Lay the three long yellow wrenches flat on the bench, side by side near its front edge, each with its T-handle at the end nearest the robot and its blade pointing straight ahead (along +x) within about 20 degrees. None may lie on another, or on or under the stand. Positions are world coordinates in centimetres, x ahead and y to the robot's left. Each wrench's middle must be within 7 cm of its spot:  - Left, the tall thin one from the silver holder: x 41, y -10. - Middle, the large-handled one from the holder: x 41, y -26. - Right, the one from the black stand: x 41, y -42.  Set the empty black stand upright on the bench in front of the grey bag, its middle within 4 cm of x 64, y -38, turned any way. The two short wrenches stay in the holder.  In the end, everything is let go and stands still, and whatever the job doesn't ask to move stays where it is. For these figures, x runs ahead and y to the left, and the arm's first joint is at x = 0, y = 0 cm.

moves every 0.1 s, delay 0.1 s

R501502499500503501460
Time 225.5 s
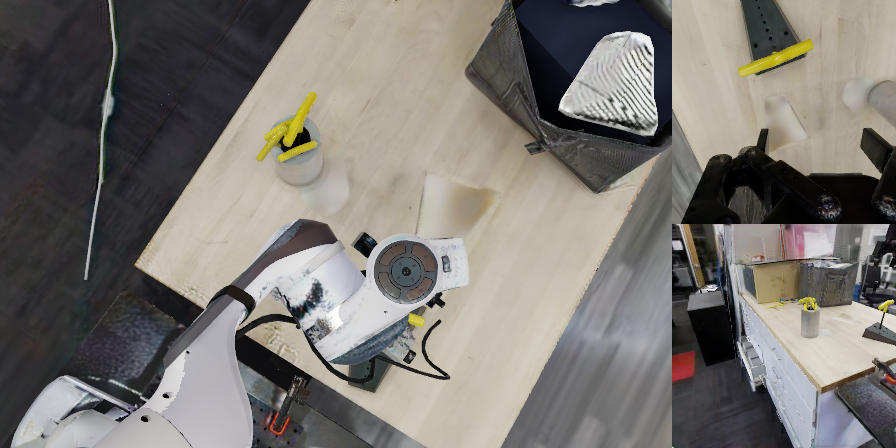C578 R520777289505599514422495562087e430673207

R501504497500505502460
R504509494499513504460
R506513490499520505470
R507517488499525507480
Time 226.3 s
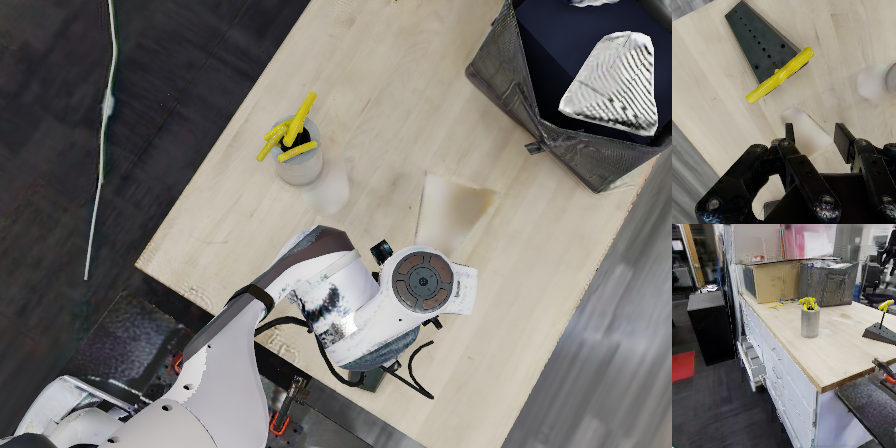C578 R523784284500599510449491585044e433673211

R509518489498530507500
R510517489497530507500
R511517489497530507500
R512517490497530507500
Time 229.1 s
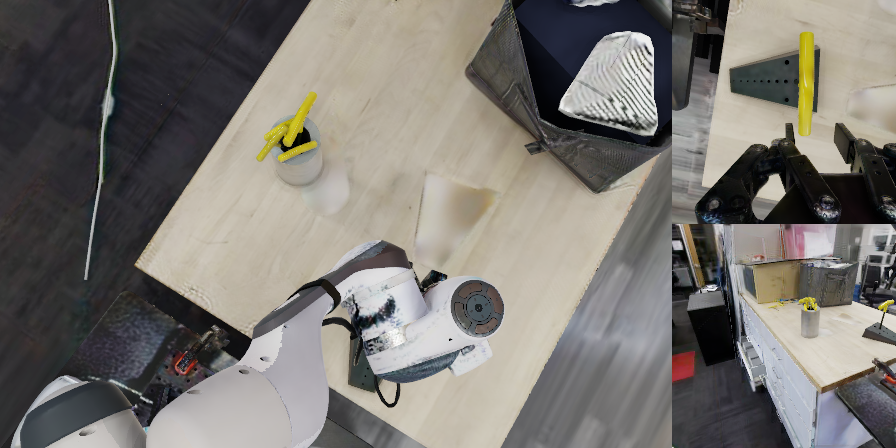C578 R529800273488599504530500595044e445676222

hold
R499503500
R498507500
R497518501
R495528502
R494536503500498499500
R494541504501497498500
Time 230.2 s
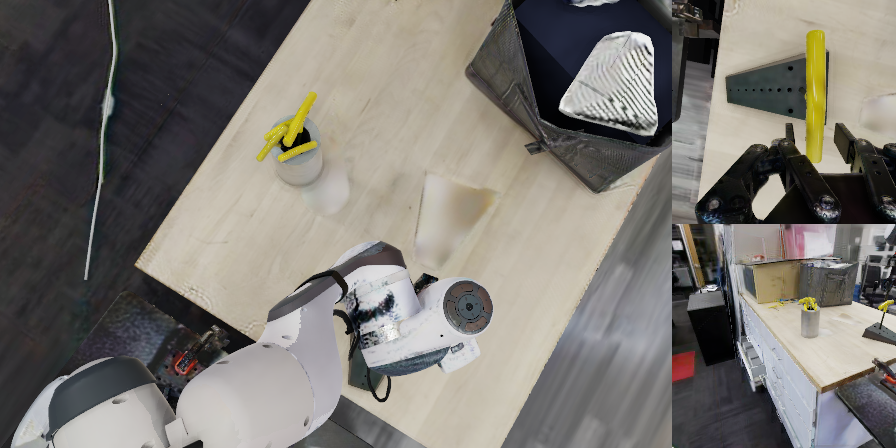C578 R527815273486599503532502595044e450678228

R499508503502497497500
R499505503502497497500
R499503503502496497500
R499503503502496497500
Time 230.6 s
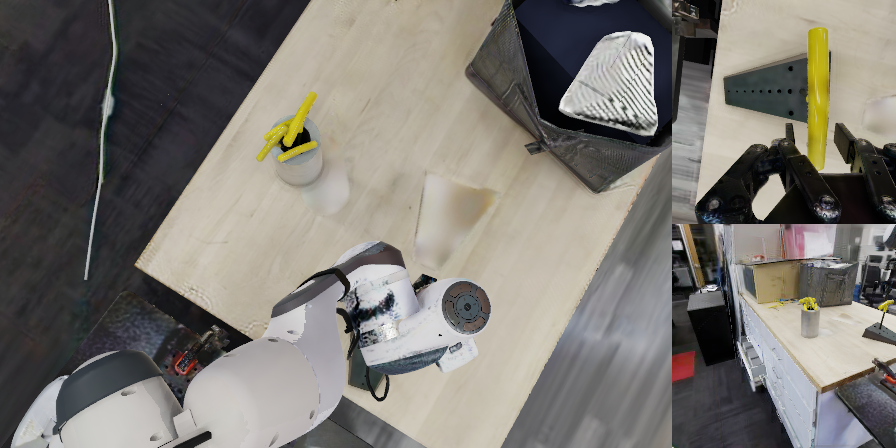C578 R527816273486599503532502595044e451678229

R499503503502497497500
R499503503502497497500
R499503502502497497460
R498501501501498498460
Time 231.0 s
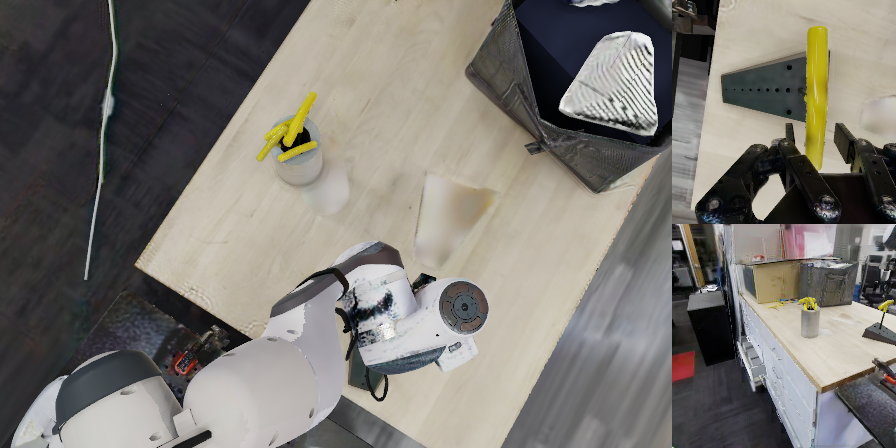C578 R527817274488599503529500596036e451678229

R498500500501499499460
R499498500501500500470
R499497500500500500480
R499497499500500500482
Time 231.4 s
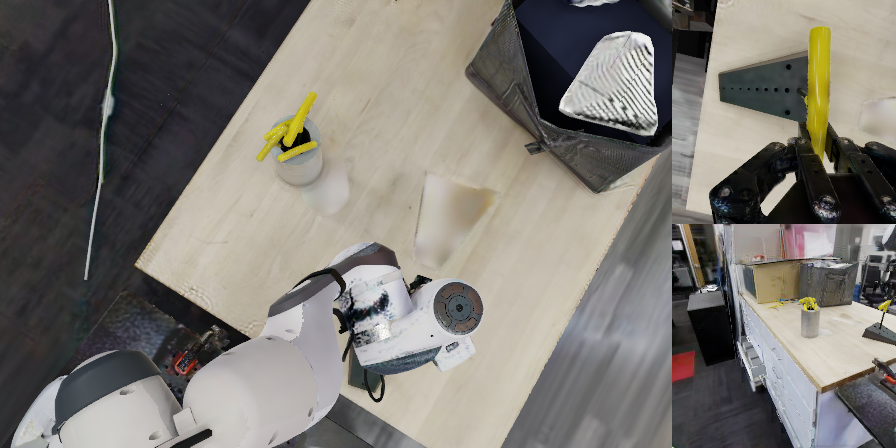C578 R527818274488599504529500596019e451678229

R499497499500500500482
R500497499500500500482
R500497500
hold
hold
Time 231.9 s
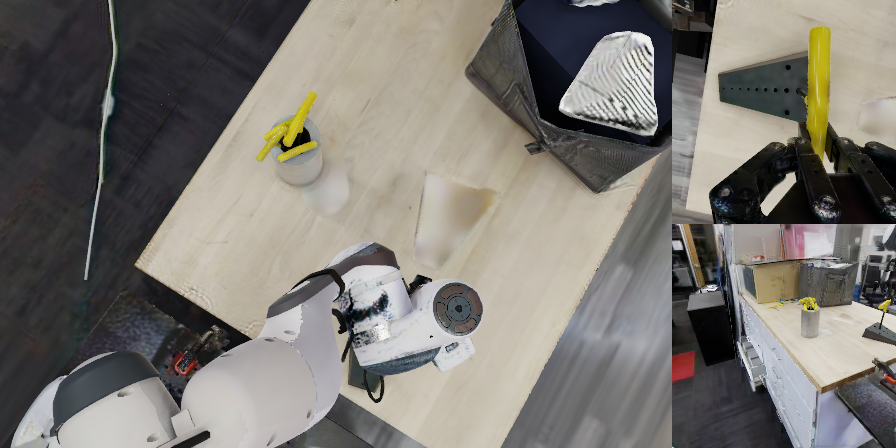C578 R527817274489599504529499596019e450678229

hold
R499497498
R498495498
R497488497
R496481496
R496472495
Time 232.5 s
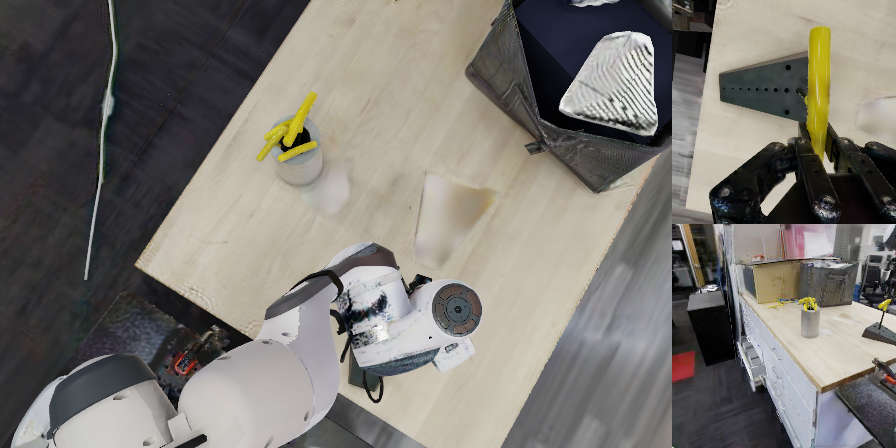C578 R526815274489599505528498596019e449677227

R496466495
R496457494
R497450494
R498457494498502501490
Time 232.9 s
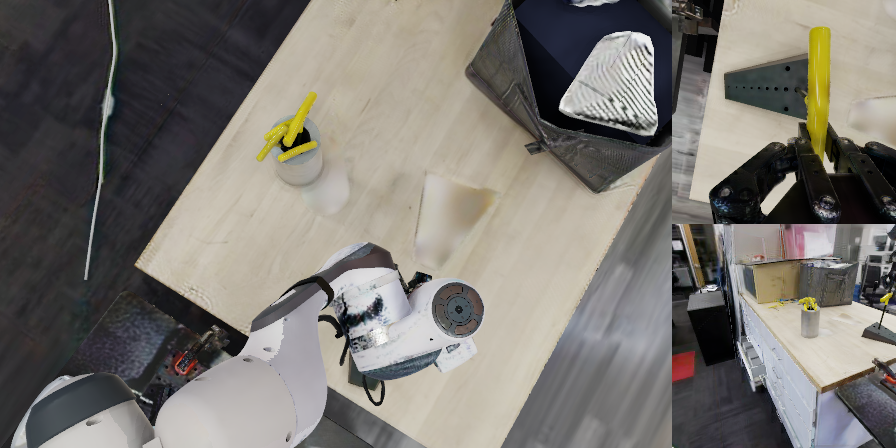C578 R525805274489599506527497596019e444675222

R500466495498502501490
R501481494497503501490
R503492494496503501490
R504498494496502501490
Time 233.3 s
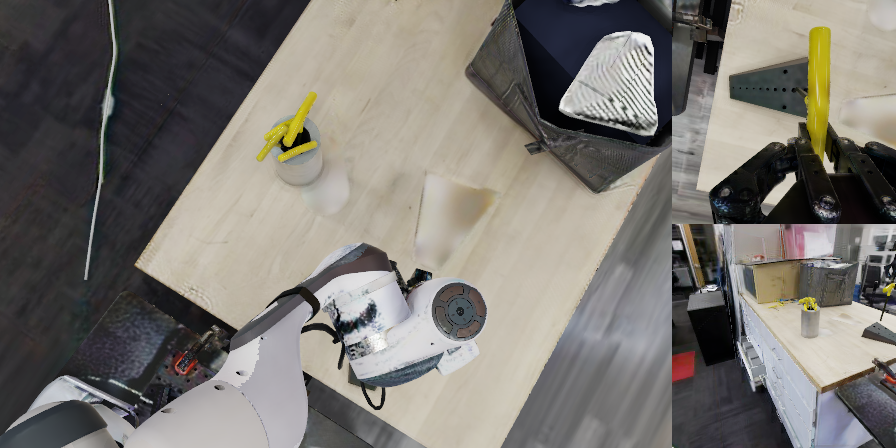C578 R524797274490599507527496596019e440674217

R504500495496502501490
R504500495496502501490
R504500495496502501490
R504500496497502501490
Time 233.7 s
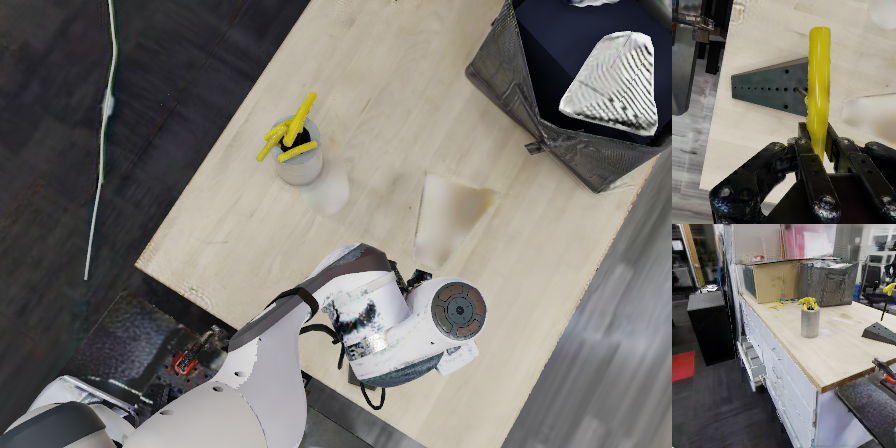C578 R524797273489599506528498596019e439674217

R504500498
R504501500
R503502501
R502502501
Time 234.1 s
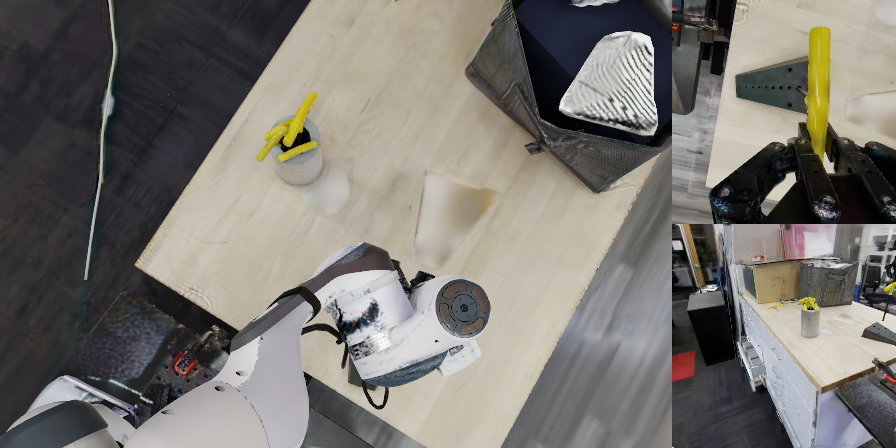C578 R525796273489599504529499596019e440674217

hold
hold
hold
hold
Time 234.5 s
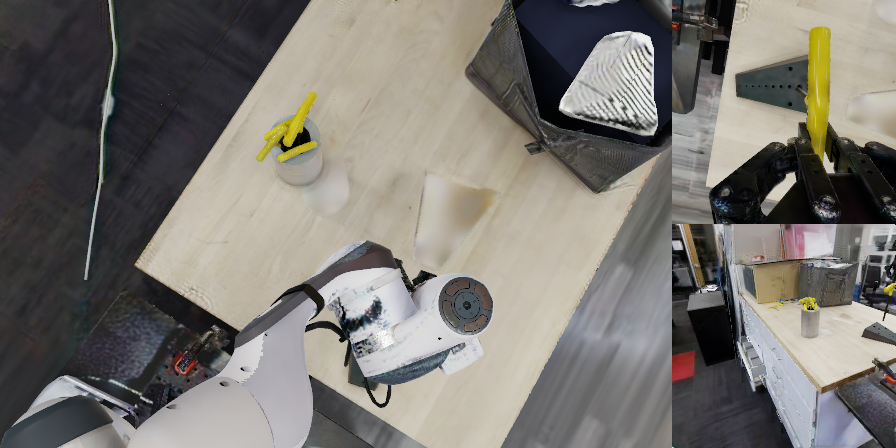C578 R526797273489599504529500596019e441674218

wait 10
R503499499501500499490
R508499498502500499490
R522501496505501497490
R535502494508502495490
R547505493510502493490
R553508493511503493490
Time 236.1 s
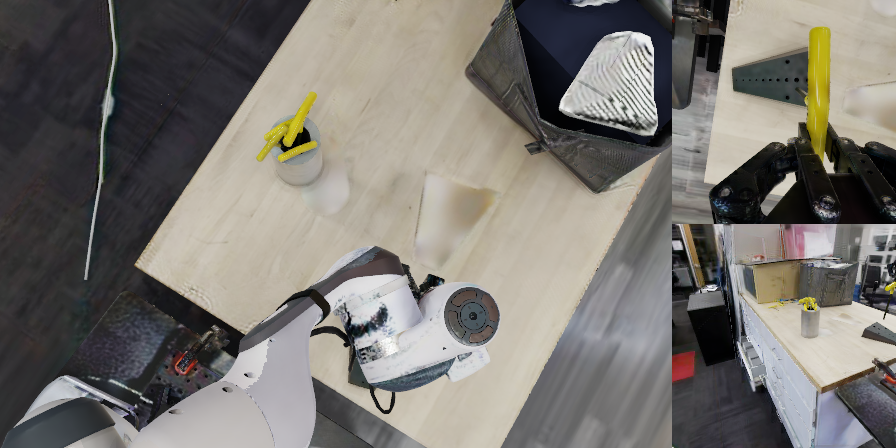C578 R532795271492599509531494595019e442675218

R556513493511503493490
R558516494511503492490
R559519494511502492490
R559521494510502491490
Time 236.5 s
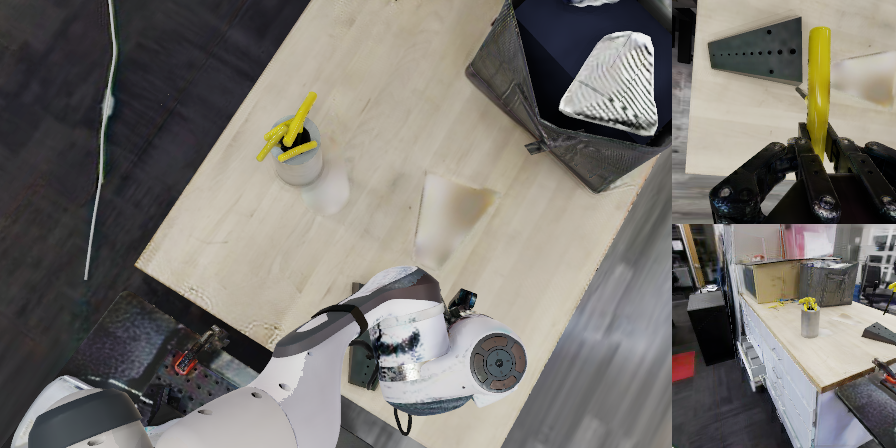C578 R547797268499597522534479592019e448676221

R558524493510503491490
R558527492509503491490
R557530491509503491490
R556533490509503491490
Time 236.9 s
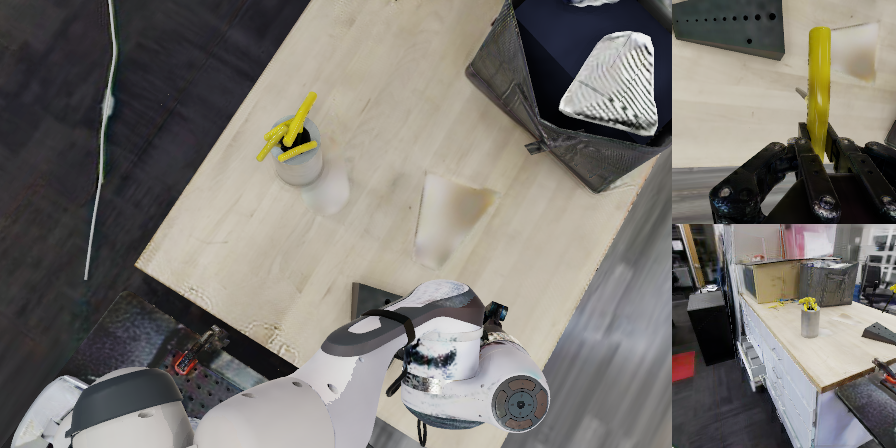C578 R560802267506594533535467587019e456680226

R555536490509503491490
R554538489509503491490
R550540486508503492490
R546541482507504492490
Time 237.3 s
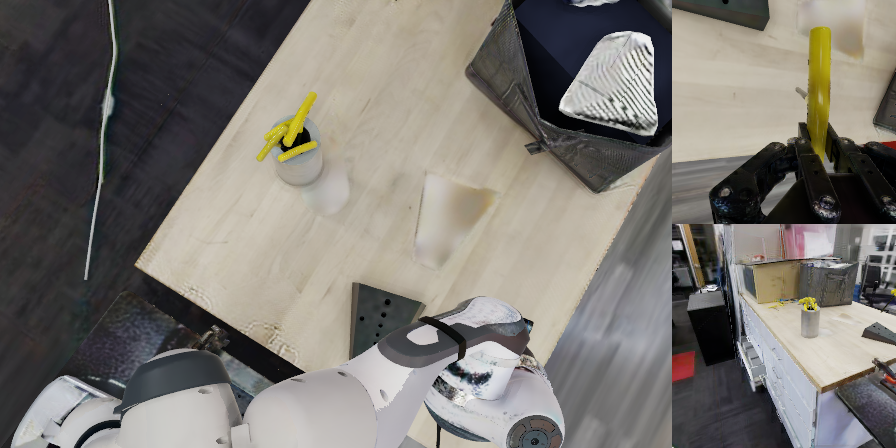C578 R572811265513589543535455582019e466685229

R534540473504503494490
R522539466502503495490
R509536460498502497490
R500533457495502498490
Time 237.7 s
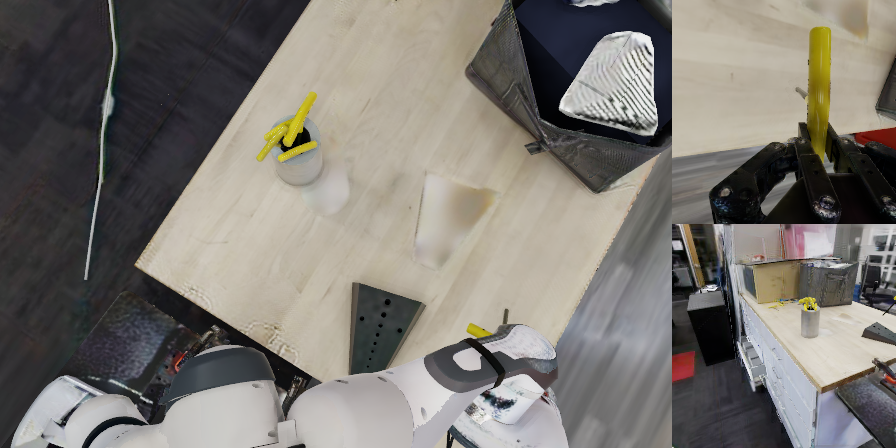C578 R577819258515587546535451580019e473689229

R493532456492502500490
R488533455489501501490
R485537453486501502490
R483543450483500503490
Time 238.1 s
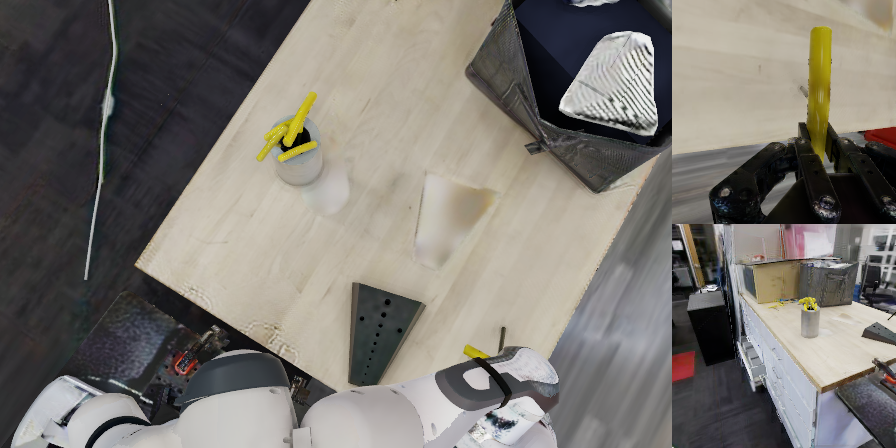C578 R574825247513590541536457583019e476691229

R482551450481501504490
R483555453480502505490
R485558458479502506490
R485560461478501507490
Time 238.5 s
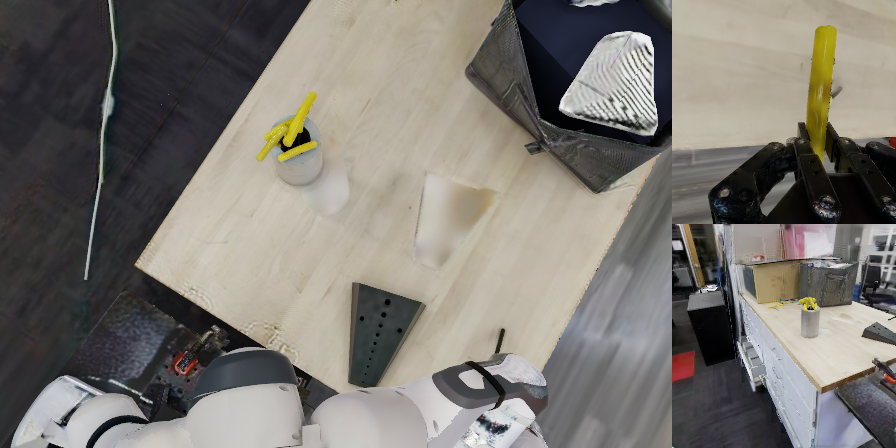C578 R570835238509595529538470588022e478694231

R488553468481501505479
R493548474483501504479
R497542478485501503478
R501536480486501502490
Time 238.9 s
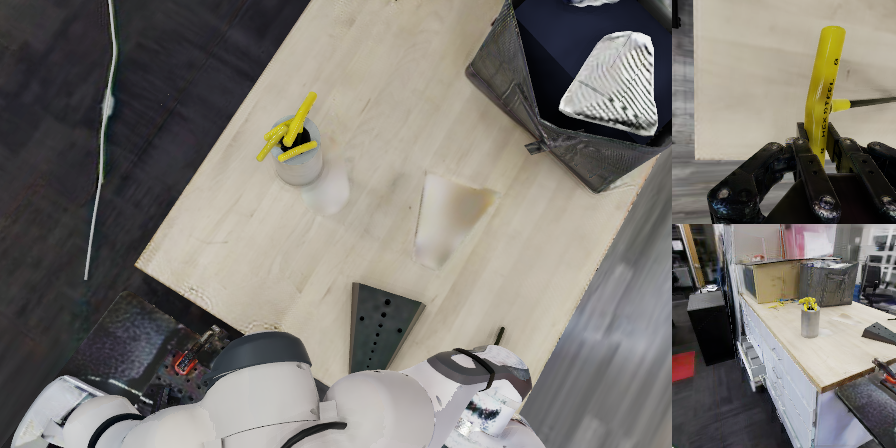C578 R566844234503598518539482590022e481699235

R503532481487501501490
R504528482488502501490
R505521483491502500490
R505519484491501499490
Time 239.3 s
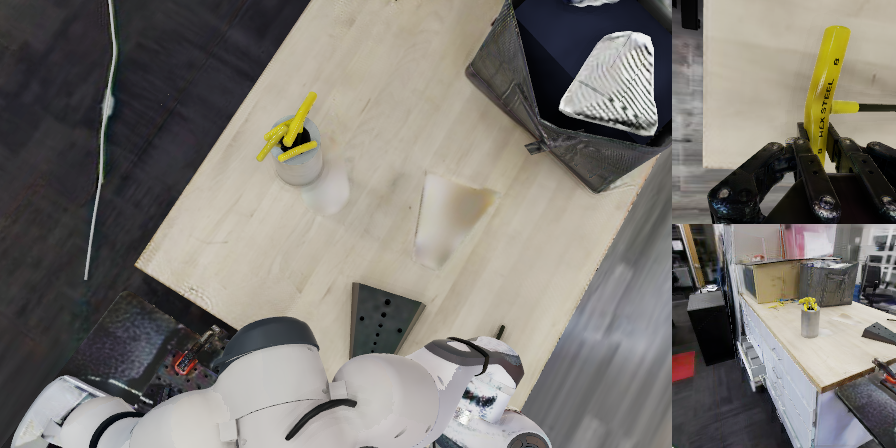C578 R566850232500599511539490591022e484703239

R504519484492501499490
R503520484491501500490
R503522484491501500490
R503523484491501500490
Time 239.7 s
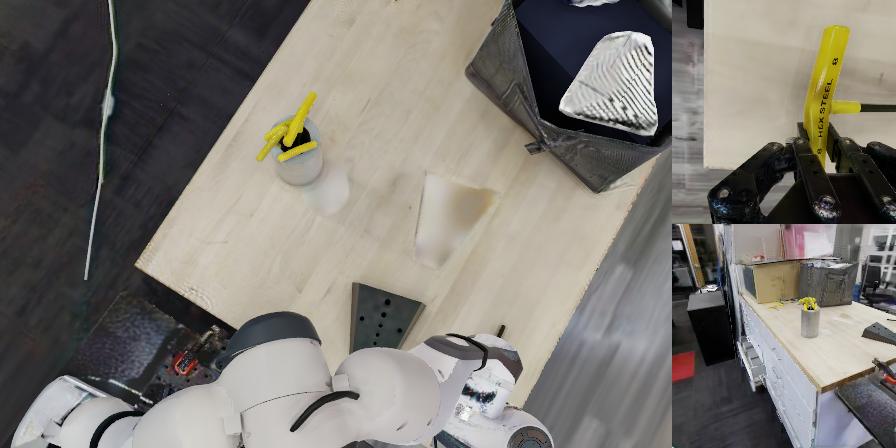C578 R566851232499600509539492592022e484704241

R502521484492501500490
R503518485493501499490
R503515486493501499523
R503514486494501499523
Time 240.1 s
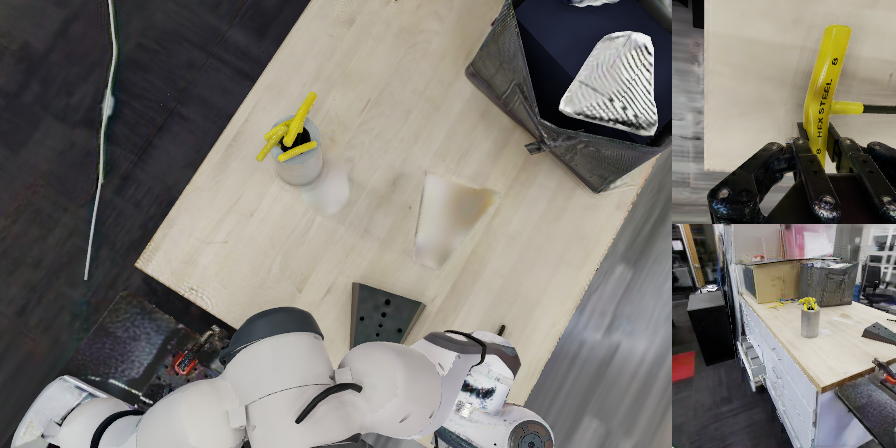C578 R566854231498600506539495592026e485707242

R503513486494501499523
R503510488495501499514
R503506492497501499505
R503501497
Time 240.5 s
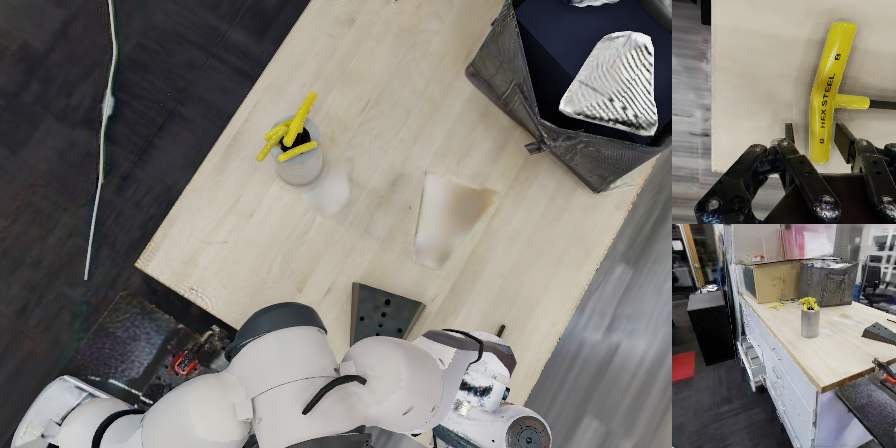C578 R566857228499600502540499592045e486708244

R502497500
R501496501
R499496501
R498497501
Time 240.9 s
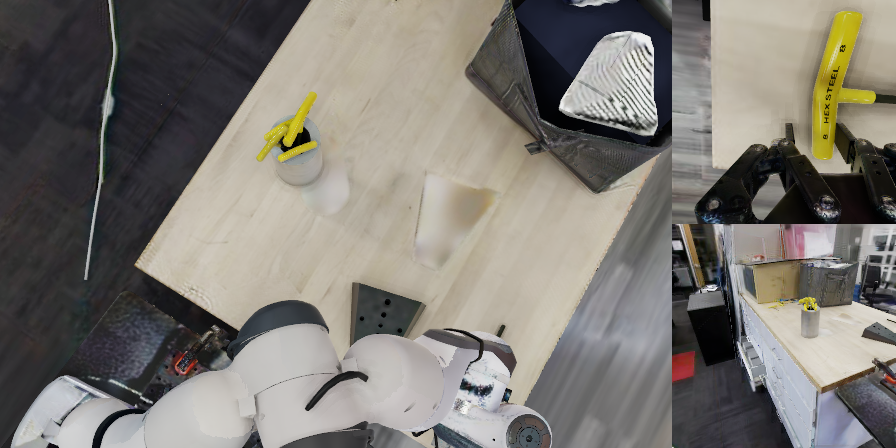C578 R567857228500600501540499591045e487709244

R497497502
R497498502
R497498502
R497498502
R497498502
R497498501
R496499501
R496500501
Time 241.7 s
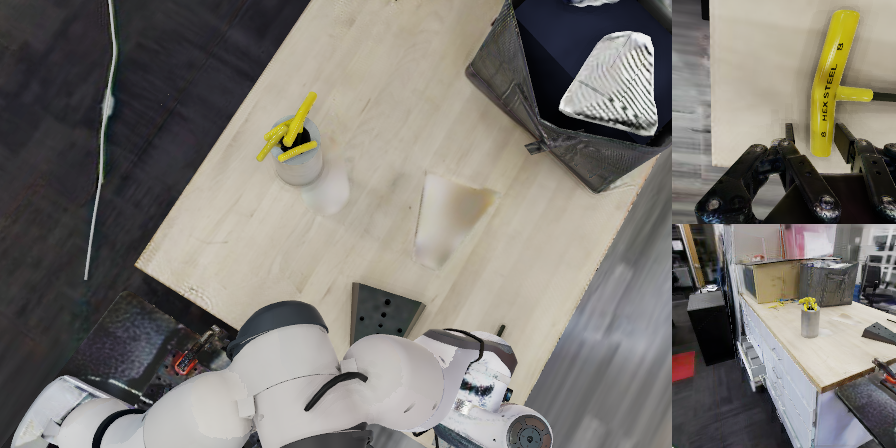C578 R567857228500600501540499591045e487709244

R497500501
R498500501
hold
hold
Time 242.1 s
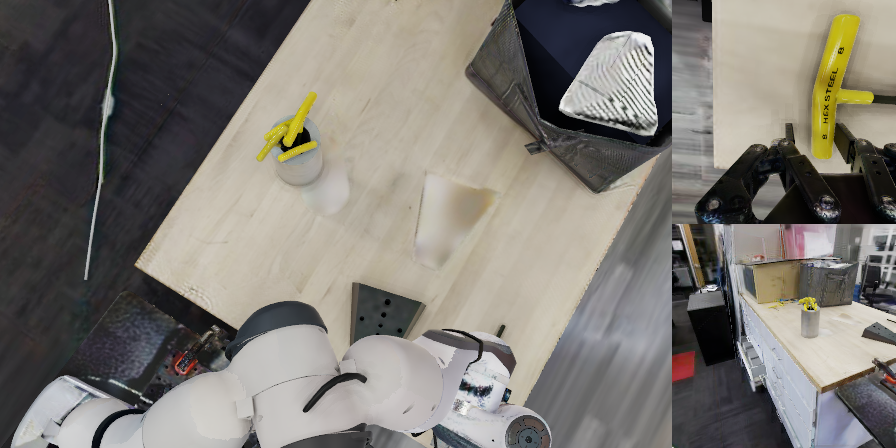C578 R567857228500600501541499591045e486708244

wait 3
R499492500
R499484500
R492472503501506500540
R484462504501512500540
R473467508502519500540
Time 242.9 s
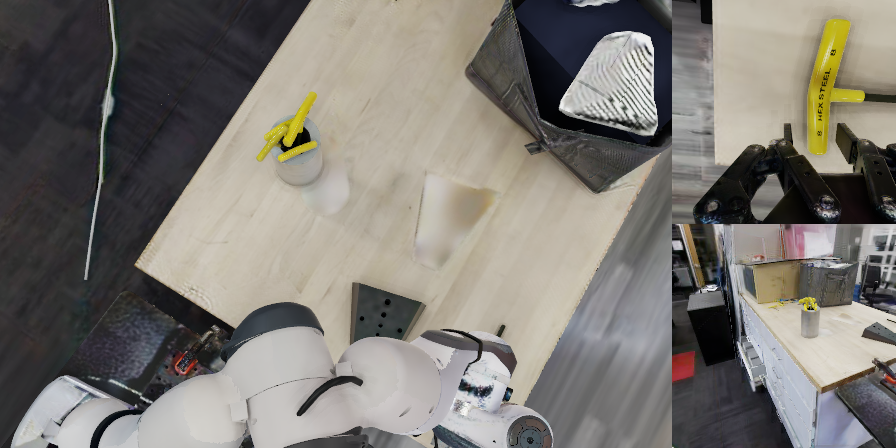C578 R565850229500600503546498589062e482704243

R464475512503523500531
R459485513503526500522
R459492513503528500512
R462495511503530499500
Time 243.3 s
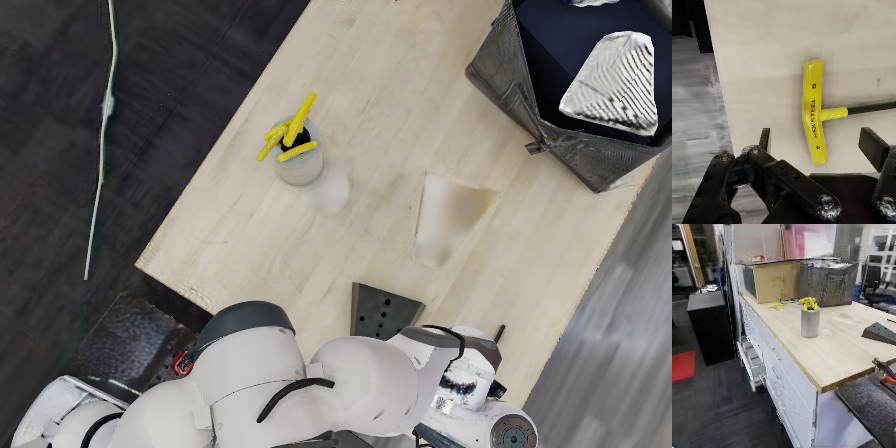C578 R555846233498600506564496577089e476697243

R464496510503530498500
R465496509503531498500
R466495509502531498500
R466495509502531498500
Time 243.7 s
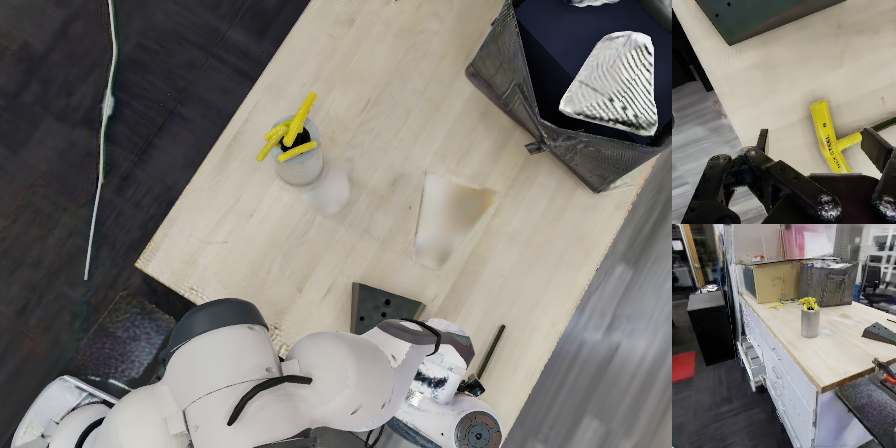C578 R542846238499599511586496552089e469692243

R467494509503530498500
R467494509503530498500
R467494509503531499500
R467494510503531499500
